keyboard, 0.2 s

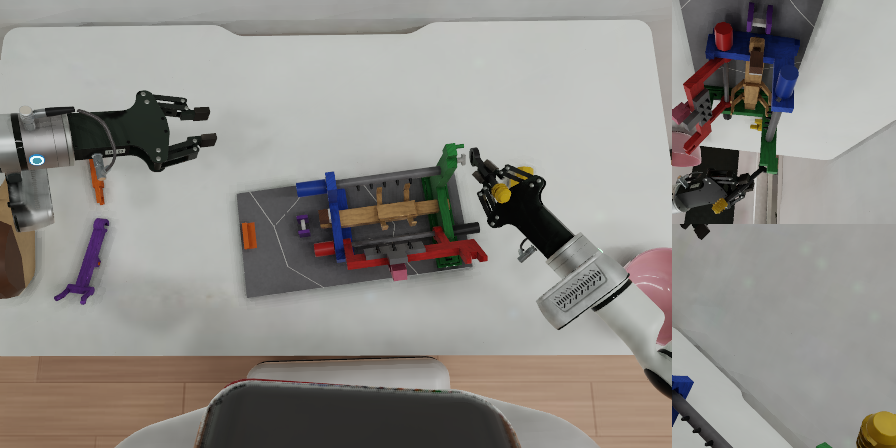R 194 678 220, -61 14 78, 64 -49 59, 15. L -169 563 241, 87 43 26, -29 2 96, 28. Camera 861, -2 98 22, 100 2 0

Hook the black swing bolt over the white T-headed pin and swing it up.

R> f3 l1 x15 L> x1
